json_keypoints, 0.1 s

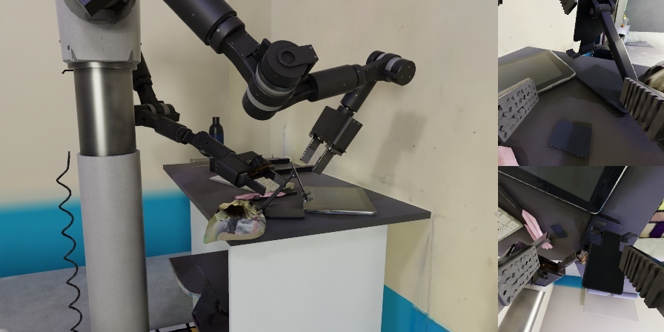R 466 -392 124, -49 19 -85, -15 -98 -14, 80. L 387 -324 57, 44 -83 -34, -89 -45 -6, 80. Camera -29 -1262 301, 35 92 -18, 94 -35 0
{"right": {"points": [524.5, -414.6, 226.2, 473.3, -342.7, 130.7, 458.7, -440.7, 117.1]}, "left": {"points": [333.9, -224.6, 98.4, 342.9, -346.5, 54.3, 431.8, -301.0, 59.9]}}

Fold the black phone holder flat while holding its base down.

{"right": {"points": [529.0, -446.7, 220.0, 472.1, -369.2, 132.8, 442.4, -463.5, 124.8]}, "left": {"points": [334.1, -223.8, 96.6, 343.3, -345.6, 52.2, 432.0, -299.8, 57.7]}}
